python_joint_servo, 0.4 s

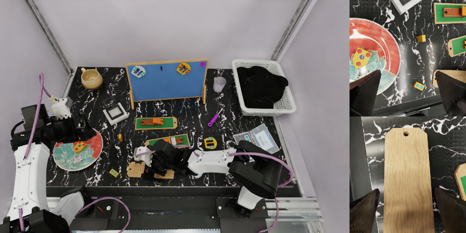R joints 63 97 45 7 -15 -15, 149 62 36, 8 72 -69, 99 -11 1, 84. L joints 21 58 52 -48 28 7, 245 316 181, 65 -26 -71, -4 -95 31, 84. Camera -124 -21 889, 54 -2 -84, 0 -100 2
right.servo_j([1.094, 1.698, 0.782, 0.124, -0.265, -0.260])
right.gripper.move(0.084)
left.servo_j([0.360, 1.017, 0.912, -0.844, 0.490, 0.121])
left.gripper.move(0.084)

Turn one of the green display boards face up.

right.servo_j([1.093, 1.708, 0.782, 0.129, -0.266, -0.253])
